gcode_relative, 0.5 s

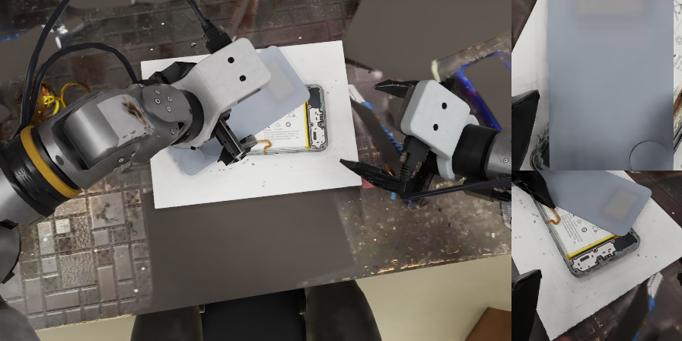R 280 -115 67, 35 72 -60, 90 -44 -1, 82. L 309 27 25, 27 -42 -87, -84 -54 0, 82. Camera 149 19 708, 14 -3 -99, -2 -100 3

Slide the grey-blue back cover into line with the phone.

T2 G91 G1 X-0.7 Y0.9 Z-5.4
